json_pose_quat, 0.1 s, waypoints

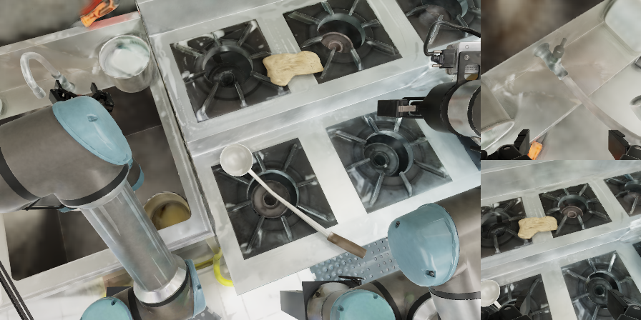R 376 -323 772, 50 1 -86, 1 -100 0, 88. L 604 427 516, 83 52 -21, -30 73 61, 88. Camera 75 -3 1318, 35 -2 -94, -3 -100 1
{"right": {"position": [0.376, -0.323, 0.772], "rotation": [0.004, -0.966, -0.005, -0.260], "gripper": 0.088}, "left": {"position": [0.604, 0.427, 0.516], "rotation": [0.514, 0.047, 0.775, 0.364], "gripper": 0.088}}

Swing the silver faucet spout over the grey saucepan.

{"left": {"position": [0.603, 0.425, 0.519], "rotation": [0.515, 0.049, 0.774, 0.364]}}
